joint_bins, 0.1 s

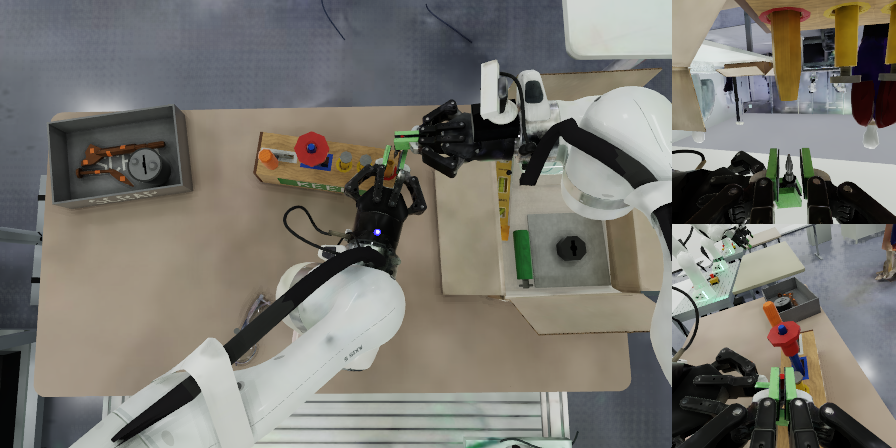R joints -4 24 13 -96 76 107 -96, 655 -95 237, 1 97 -23, 95 -9 -31, 7. L joints -31 22 -13 -103 128 142 48, 641 -88 200, 95 -25 -18, 25 97 1, 22. Camera 445 -2 904, 11 1 -99, 1 -100 -1

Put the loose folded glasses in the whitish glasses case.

128 128 128 128 128 128 128 0 127 124 128 123 127 127 127 63
